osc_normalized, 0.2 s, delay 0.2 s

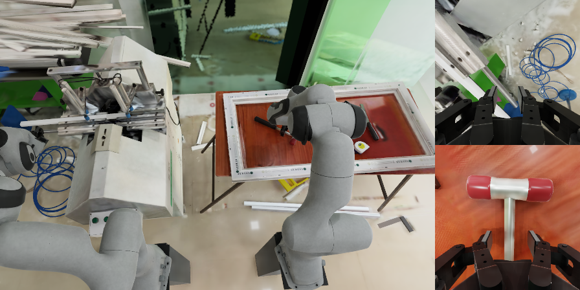R 610 -401 32, -1 0 -100, -81 58 1, 50. L 555 808 224, 49 22 -84, -76 57 -30, 30. Camera -116 11 1231, 49 -2 -87, -9 -100 -2

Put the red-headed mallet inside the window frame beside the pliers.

[0.000, 0.002, -0.018, 0.000, 0.000, 0.000, -0.17, -0.171, -0.049, -0.032, -0.018, 0.045, -0.079, 0.31]
